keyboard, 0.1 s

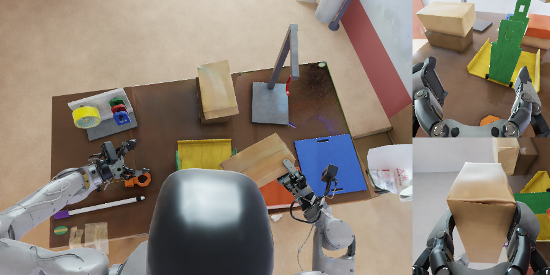R 255 974 274, -49 9 87, 7 100 -7, 75. L -206 1054 332, 89 6 45, 45 0 -89, 99. Camera 1224, 1 93 35, 100 -1 0

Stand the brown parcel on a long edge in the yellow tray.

R> a9 r5 w9 k1 q3 l1 x40
